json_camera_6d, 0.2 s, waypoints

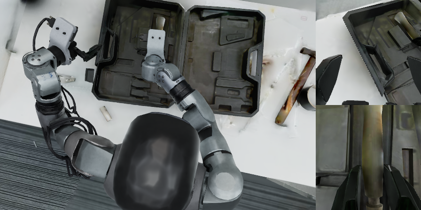R -4 -184 791, 7 -53 85, 99 12 0, 24. L -199 -189 658, 49 -58 65, 80 59 -8, 82. Camera 797, -1 -10 -99
{"right": {"position": [-0.004, -0.184, 0.791], "rotation": [0.104, -0.840, -0.533, 0.992, 0.124, -0.002], "gripper": 0.024}, "left": {"position": [-0.199, -0.189, 0.658], "rotation": [0.331, -0.561, -0.759, 0.804, 0.588, -0.085], "gripper": 0.082}}

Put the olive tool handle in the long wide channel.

{"right": {"position": [-0.008, -0.186, 0.793], "rotation": [0.094, -0.832, -0.546, 0.994, 0.113, -0.001], "gripper": 0.000}, "left": {"position": [-0.199, -0.189, 0.658], "rotation": [0.331, -0.561, -0.759, 0.804, 0.588, -0.084], "gripper": 0.082}}
